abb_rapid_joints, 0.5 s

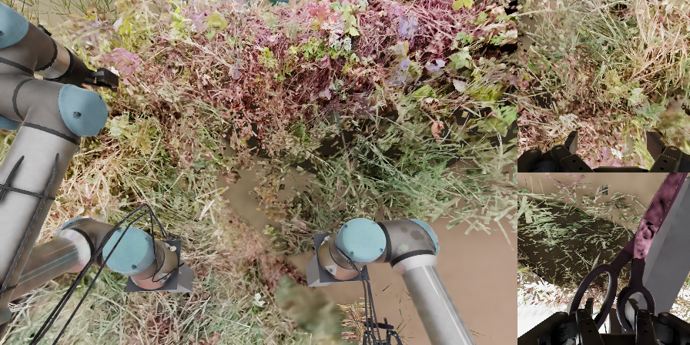R joints 272 -14 94 -70 -89 -198, -197 -454 506, 99 2 17, 3 95 -31, 48. L joints 73 -125 111 -102 -81 -15, 378 378 1091, 47 2 -88, -2 100 2, 88. Camera -190 -21 1624, 49 -3 -87, -5 -100 1
T_ROB_R: MoveAbsJ [271.8,-14.2,94.0,-70.3,-89.3,-198.2], vmax, fine, tool0;
T_ROB_R: g_MoveTo 47.6;
T_ROB_L: MoveAbsJ [73.0,-125.3,111.3,-102.4,-81.0,-15.4], vmax, fine, tool0;
T_ROB_L: g_MoveTo 87.5;

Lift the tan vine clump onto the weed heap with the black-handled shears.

T_ROB_R: MoveAbsJ [264.6,-20.5,101.1,-77.2,-90.3,-192.9], vmax, fine, tool0;
T_ROB_R: g_MoveTo 0.5;
T_ROB_L: g_MoveTo 87.6;
